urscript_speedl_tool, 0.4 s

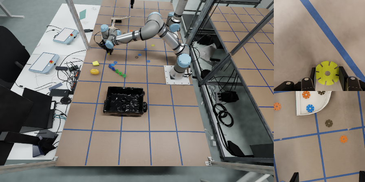R -17 644 1369, -9 99 6, 14 -5 99, 88. L -280 1006 1052, 0 100 0, -81 0 58, 38. Camera 1018, 4 88 48, 100 -5 0

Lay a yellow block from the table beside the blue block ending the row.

speedl(in_tool([0.000, 0.000, 0.000, 0.00, 0.00, 0.00]), a=5) # right
rq_move(0) # right
speedl(in_tool([0.004, -0.049, -0.066, 0.00, 0.00, 0.00]), a=5) # left
rq_move(148) # left
